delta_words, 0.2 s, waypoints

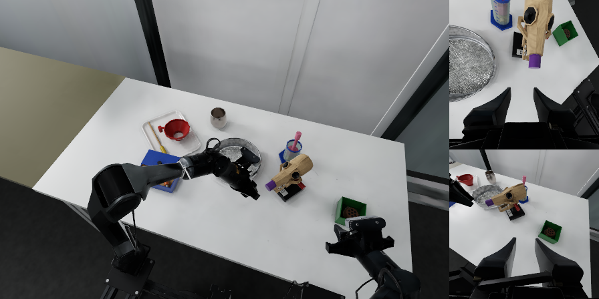R 326 718 241, -7 65 76, 100 0 9, 33. L 76 786 402, 48 88 9, 58 -24 -78, 43. Camera 928, 0 82 58, 100 1 0

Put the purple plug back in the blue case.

R right 0 tipaway 0 L right 18 up 8 near 1 tipaway 1 cw 2 tipright 2 open 1
